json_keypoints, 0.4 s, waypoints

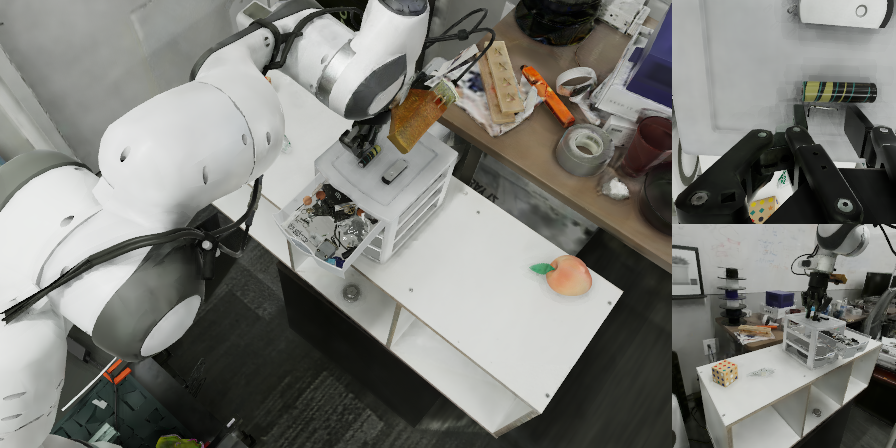R 696 37 491, -1 11 -99, -100 -4 1, 35. Camera 215 -326 1333, 35 31 -89, 67 -75 0
{"arm": {"points": [697.8, 23.7, 610.2, 723.9, 37.8, 490.7, 668.5, 35.5, 491.1]}}

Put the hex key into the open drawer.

{"arm": {"points": [699.5, 22.9, 608.6, 725.5, 37.2, 489.1, 670.4, 35.0, 489.5]}}
